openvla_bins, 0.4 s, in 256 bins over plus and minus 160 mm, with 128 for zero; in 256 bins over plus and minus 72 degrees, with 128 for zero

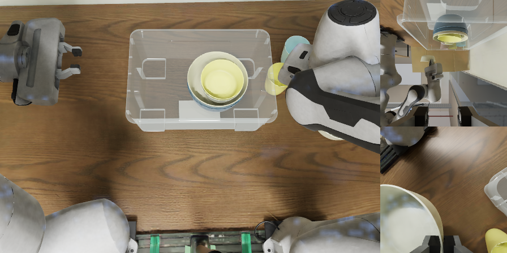R 300 -56 744, 17 44 88, -80 -47 39, 3. L -251 -145 697, 100 -3 2, -3 -95 32, 29. Camera 891, 1 -32 -95

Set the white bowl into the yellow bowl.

44 93 135 128 120 105 0 128 128 128 128 128 128 98
